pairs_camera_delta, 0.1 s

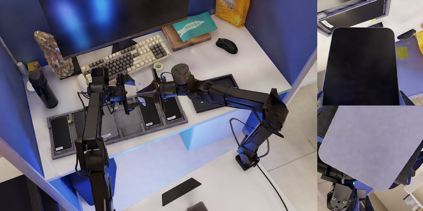R -72 -44 1126, -96 12 26, 20 92 33, 7. L -78 -47 1227, 76 -2 65, -19 -96 20, 76. Camera 1209, -1 -52 -86

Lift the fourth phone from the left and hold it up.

R: position x=+1 y=+3 z=+2 rotation rx=-0.3 ry=-0.1 rz=-0.5 grip=-7 | L: position x=+0 y=+0 z=+0 rotation rx=-0.1 ry=+0.0 rz=+0.0 grip=-14
